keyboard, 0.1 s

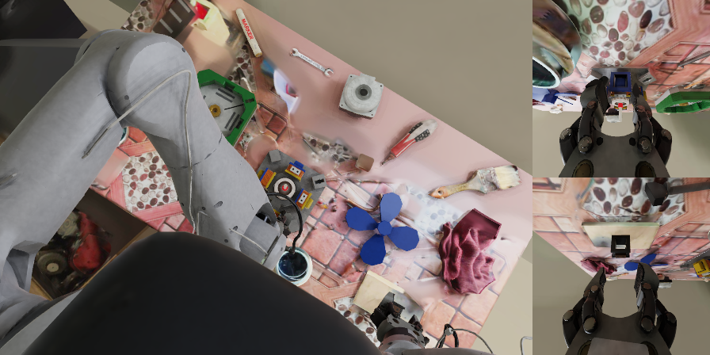R 244 992 -100, 21 91 35, -87 1 50, 52. L 3 1026 80, 13 97 22, -86 0 51, 36. Camera 1078, 0 99 15, 100 0 0

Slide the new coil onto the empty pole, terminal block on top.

L> d2 w4 x36
